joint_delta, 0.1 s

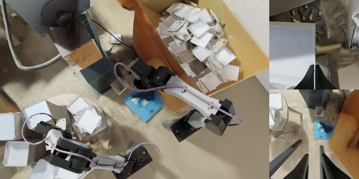R joints 21 86 75 -60 -2 8, 306 -62 434, 28 15 -95, 25 -96 -7, 18. L joints 35 130 76 -33 -10 55, 304 442 188, -6 17 -98, -34 -93 -14, 2. Camera 146 71 1319, 16 -10 -98, -54 -84 0

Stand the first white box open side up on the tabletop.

R531546500533495529499 L529564549478494562499
